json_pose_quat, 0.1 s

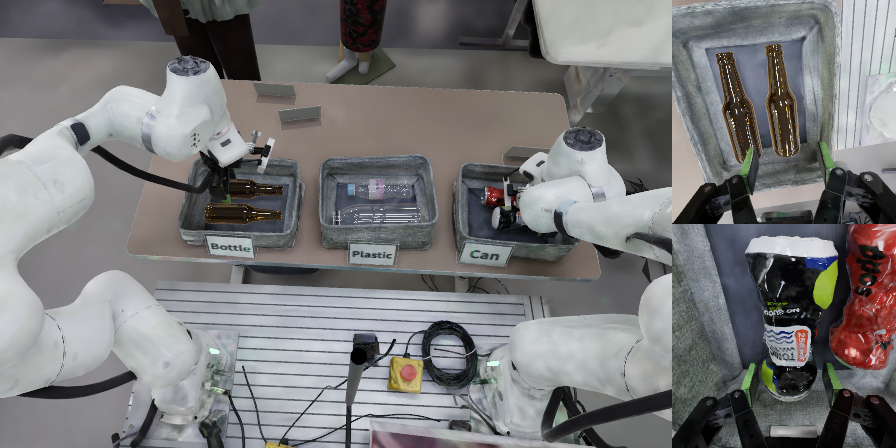R 352 -466 36, -1 -17 -99, 100 -4 0, 71. L 347 306 153, -11 0 -99, -99 1 11, 66. Camera -178 29 1046, 44 2 -90, 4 -100 0
{"right": {"position": [0.352, -0.466, 0.036], "rotation": [0.060, 0.720, 0.689, -0.061], "gripper": 0.071}, "left": {"position": [0.347, 0.306, 0.153], "rotation": [0.036, 0.703, -0.709, -0.039], "gripper": 0.066}}

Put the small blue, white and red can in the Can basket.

{"right": {"position": [0.350, -0.460, 0.089], "rotation": [0.059, 0.720, 0.689, -0.062], "gripper": 0.070}}
